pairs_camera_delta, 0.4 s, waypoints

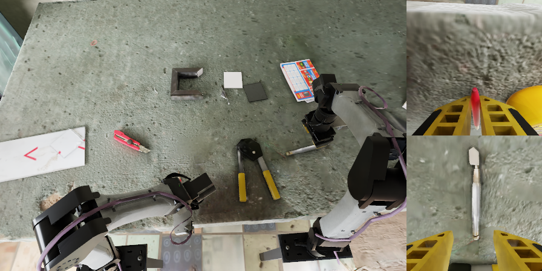R 375 3 836, 15 45 88, 28 84 -47, 44. L -72 217 825, -6 24 97, -99 12 -9, 8. Camera 847, -2 -48 -88

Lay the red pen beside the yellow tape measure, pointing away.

R: position x=+0 y=+0 z=+0 grip=-1 | L: position x=+9 y=+0 z=+1 rotation rx=+0.3 ry=+2.3 rz=+0.0 grip=-8
